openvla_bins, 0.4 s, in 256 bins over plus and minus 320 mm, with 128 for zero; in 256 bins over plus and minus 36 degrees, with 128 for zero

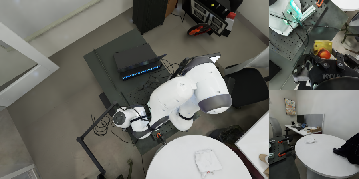R -33 251 1014, 14 31 94, -41 88 -23, 72. Camera 1279, 0 -25 -97

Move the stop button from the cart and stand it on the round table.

132 140 124 128 123 109 94
